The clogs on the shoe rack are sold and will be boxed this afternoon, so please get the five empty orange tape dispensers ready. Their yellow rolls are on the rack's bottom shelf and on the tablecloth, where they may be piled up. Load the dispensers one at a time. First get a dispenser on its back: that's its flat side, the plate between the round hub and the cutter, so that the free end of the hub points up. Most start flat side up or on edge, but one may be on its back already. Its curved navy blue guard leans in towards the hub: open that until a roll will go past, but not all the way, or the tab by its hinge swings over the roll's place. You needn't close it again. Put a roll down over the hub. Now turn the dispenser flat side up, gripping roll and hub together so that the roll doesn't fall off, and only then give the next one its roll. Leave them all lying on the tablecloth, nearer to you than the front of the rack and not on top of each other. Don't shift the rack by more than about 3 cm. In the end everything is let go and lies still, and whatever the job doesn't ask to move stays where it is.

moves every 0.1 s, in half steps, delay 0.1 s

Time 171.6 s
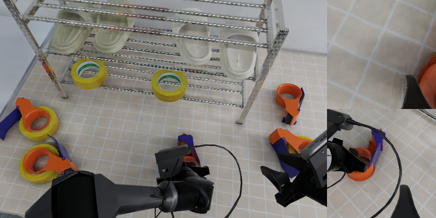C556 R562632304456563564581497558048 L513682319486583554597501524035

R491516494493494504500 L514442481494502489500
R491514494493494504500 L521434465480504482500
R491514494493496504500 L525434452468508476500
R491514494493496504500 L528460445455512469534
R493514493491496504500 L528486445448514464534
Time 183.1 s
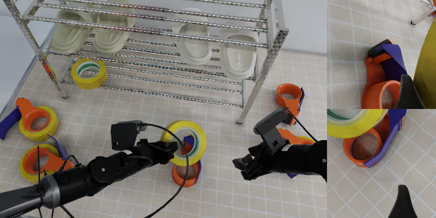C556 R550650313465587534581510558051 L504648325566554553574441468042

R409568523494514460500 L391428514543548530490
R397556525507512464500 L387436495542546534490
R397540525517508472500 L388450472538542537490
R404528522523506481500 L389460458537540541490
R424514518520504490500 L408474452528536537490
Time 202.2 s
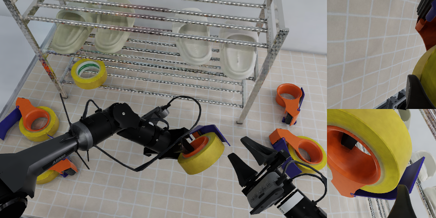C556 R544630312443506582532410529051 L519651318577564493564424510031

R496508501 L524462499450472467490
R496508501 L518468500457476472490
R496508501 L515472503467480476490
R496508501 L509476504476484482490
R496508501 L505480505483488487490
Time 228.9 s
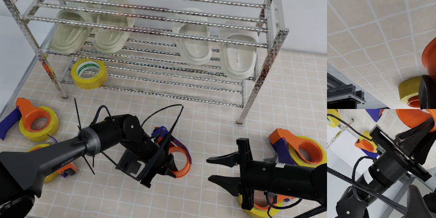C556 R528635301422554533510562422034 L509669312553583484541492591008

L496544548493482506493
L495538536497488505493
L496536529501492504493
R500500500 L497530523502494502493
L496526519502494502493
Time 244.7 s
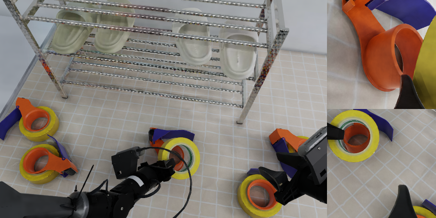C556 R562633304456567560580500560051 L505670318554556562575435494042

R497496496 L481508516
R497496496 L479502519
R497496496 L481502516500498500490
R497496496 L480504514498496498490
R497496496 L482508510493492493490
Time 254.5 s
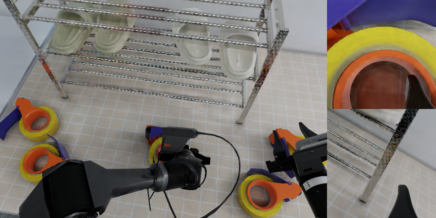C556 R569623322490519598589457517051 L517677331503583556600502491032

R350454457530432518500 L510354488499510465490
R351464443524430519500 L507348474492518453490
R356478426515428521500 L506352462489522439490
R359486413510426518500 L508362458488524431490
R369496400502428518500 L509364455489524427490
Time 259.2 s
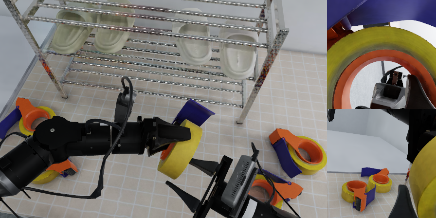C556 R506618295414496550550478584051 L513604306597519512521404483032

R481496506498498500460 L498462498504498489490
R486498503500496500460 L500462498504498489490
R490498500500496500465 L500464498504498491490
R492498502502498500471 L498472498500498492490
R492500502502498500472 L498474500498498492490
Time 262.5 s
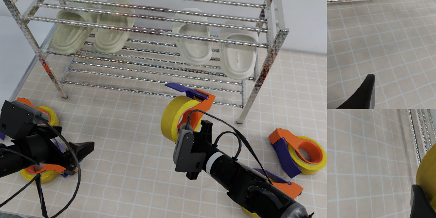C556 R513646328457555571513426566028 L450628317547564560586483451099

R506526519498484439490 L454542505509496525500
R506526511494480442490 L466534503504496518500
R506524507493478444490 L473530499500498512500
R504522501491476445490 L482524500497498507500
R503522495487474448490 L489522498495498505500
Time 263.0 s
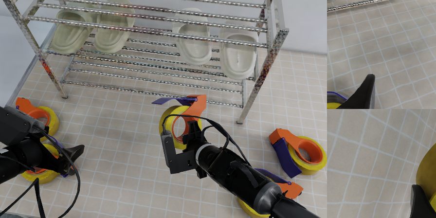C556 R518659328480579558472438574028 L444631318538564566588498452099

R504518489484472450490 L495520497
R505518483482470451490 L495522497
R504514479479470457490 L493522497494498501500
R503512477480470461490 L493522497494498501500
R500510482481474469490 L493522497494498501500
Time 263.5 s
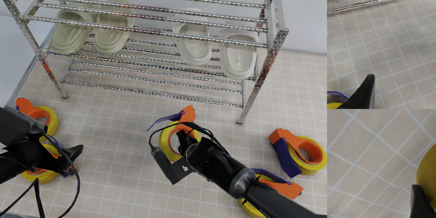C556 R522668322502592539439470574028 L444631318538564567588498452099

R497512484485478477490 L493520497494498501500
R494520491490482484490 L493520497494498501500
R493528495494486489490 L494516499
R492528500497490495490 L494514499
R494530501499494496490 L494514499
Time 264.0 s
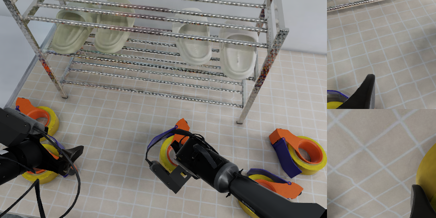C556 R523675318512595528429489569028 L444631318538564566588498452099

R494526499 L496514499
R490522502502498502490 L496514499
R489516504 L494514499
R489512508505498503490 L494514499
R489508508505498503490 L496514499
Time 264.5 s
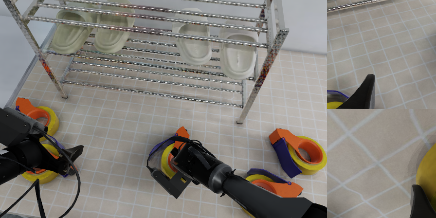C556 R524682316514596524428493569028 L444631318538564567588498452099

R489506506 L495514497
R491504506504498501526 L495514497
R491504506504498501526 L495514497
R491504506504498501520 L495514497
R493502506 L495514497
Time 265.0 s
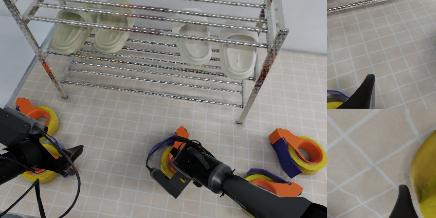C556 R523682317513596525427492568052 L444631318538564567588498452099

R493502506 L495514497
R495500505 L495514497
R497500505 L495514497
R497500505 L495514497
R497498505 L497514496
R497500505 L497514496
R497500505 L497514496
R497500505 L495514497
R497500505 L495514497
R497500505 L495514497
R496500503 L495514497
L495514497
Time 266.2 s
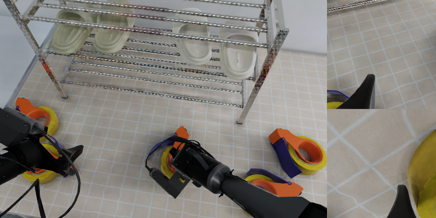C556 R523682317513596526427492568052 L443631318538564567588498452099

L498512498
L498512498
L498512498
L496510499
L496510499
L496510499
L498510498
L498510498
L498510498
L498510498
L498510498
L496510499
L496510499
L498510498
L498510498
L498510498
R500480500502502502500 L496510499
R500460498503504504500 L496510499
R514430489504516511500 L498510498
R526406478504526518500 L498510498
R543414473504540528526 L498510498
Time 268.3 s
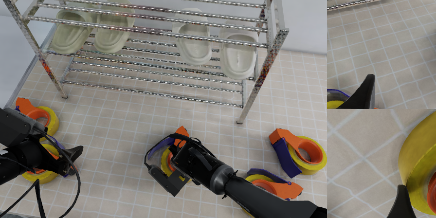C556 R522673317509595530431484570052 L443632318537565566588498453099

R557436470501550535526 L498510498
R568456472502558538534 L498510498
R566464474502558540523 L496510499
R561466477505558542511 L496510499
R559466478505558544500 L498510498
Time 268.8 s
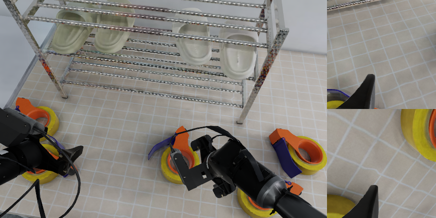C556 R533663313498595531462471588099 L443632318537565566588498453099

R557464478507558543500 L498510498
R557464480507558543500 L498510498
R557464480507558543500 L498510498
R559464480507558543500 L498510498
R557462480507556543500 L496510499
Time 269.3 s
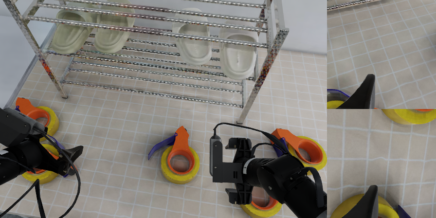C556 R547655308485590540514461591099 L443632318537565566588498453099

R557462480507556543500 L496510499
R557464480507556543500 L498510498
R557464480507558543500 L498510498
R555464478507558543500 L498510498
R555464478507556543500 L498510498
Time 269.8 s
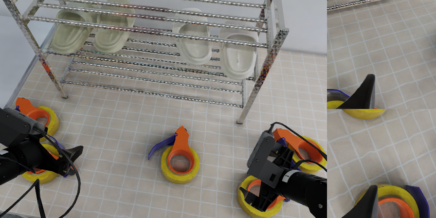C556 R560647305479582552558468574099 L443632318537565566588498453099

R554464477507556543500 L498510498
R554466477507554543500 L498510498
R552468473505554544500 L496510499
R550468473505552544500 L496510499
R540472477506546540500 L498510498
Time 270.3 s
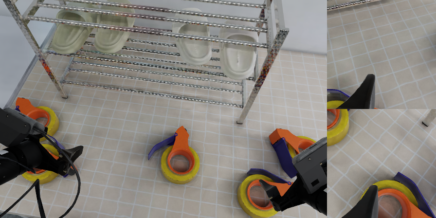C556 R573640301482573566590485542099 L443632318537565566588498453099

R532478479505538534500 L498510498
R519484484503526526500 L498510498
R512488487502518520500 L498510498
R504492489501512514500 L498510498
R500494492502508512500 L496510499
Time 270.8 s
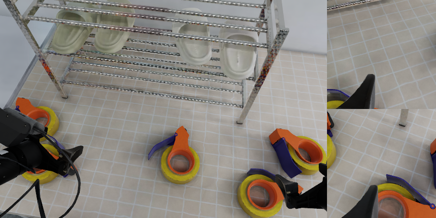C556 R579636299485568572597498522099 L443632318537565566588498453099

R498496492502504508500 L496510499
R494498493501502506500 L498510498
R493500493 L498510498
R493500493 L498510498
R493502493 L498510498
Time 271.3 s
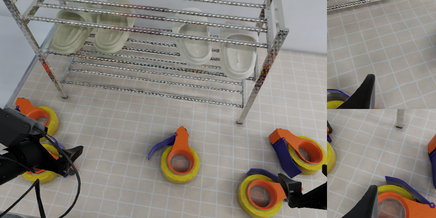C556 R579635299485567573598500520099 L443632318537565566588498453099

R493502495 L498510498
R493502495 L498510498
R493502495 L496510499
R493502495 L496510499
R493502495 L498510498
R493500495 L498510498
R495500497 L498510498
L498510498
L498510498
L498510498
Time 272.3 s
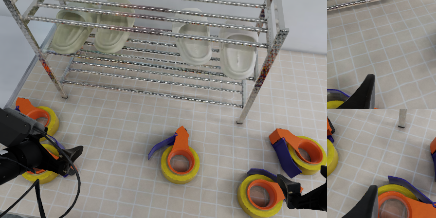C556 R579635299484567573598501520099 L443632318537565566588498453099

L498510498
L496510499
L496510499
L498510498
L498510498
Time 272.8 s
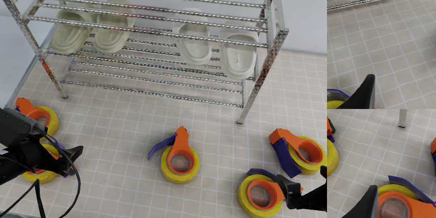C556 R579635298484567573598502520099 L443632318537565566588498453099

L498510498
L498510498
L498510498
L496510499
L498510498
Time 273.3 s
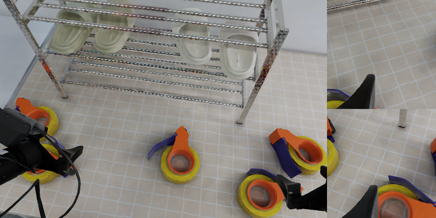C556 R579635298484567573598502520099 L443632318537565566588498453099

done
